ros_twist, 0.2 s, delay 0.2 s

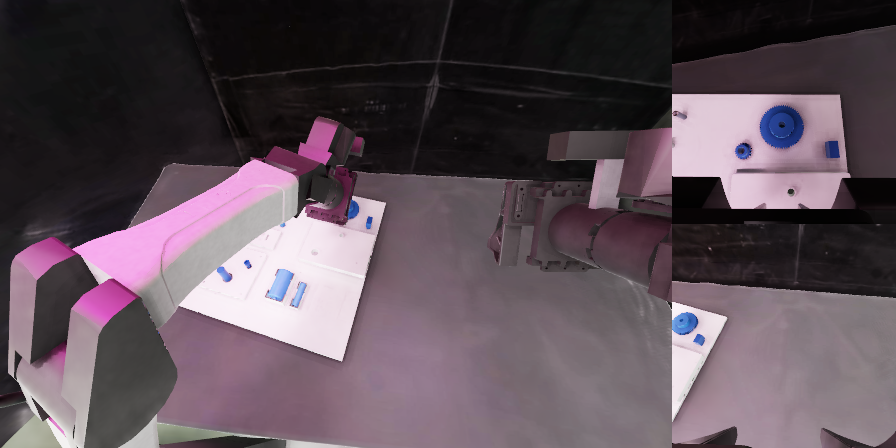R 330 -247 215, 73 1 -69, 1 -100 0, 74. L 462 28 92, 56 -17 -81, -27 -96 1, 27. Camera 117 -6 566, 57 5 -82, 4 -100 -3

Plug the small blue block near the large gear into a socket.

right_twist: {linear: {x: 0.000, y: 0.000, z: 0.000}, angular: {x: 0.00, y: 0.00, z: 0.00}}
right_gripper: {position: 0.074}
left_twist: {linear: {x: 0.037, y: -0.091, z: -0.026}, angular: {x: -0.04, y: -0.06, z: 0.05}}
left_gripper: {position: 0.027}
